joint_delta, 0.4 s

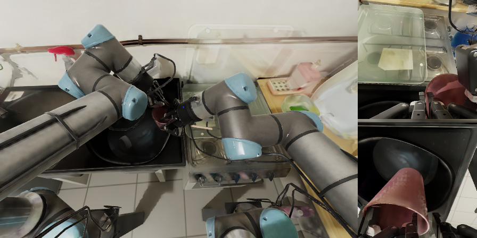R joints 96 -110 128 -123 -51 -82, 344 27 259, 12 64 -75, -99 0 -16, 26. L joints 57 -91 110 -123 -121 -130, 430 22 259, -11 -54 -83, -99 0 14, 7. Camera 77 -2 745, 50 -5 -86, -5 -100 3

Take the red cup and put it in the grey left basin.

R470470446608507462510 L503497501503499504493
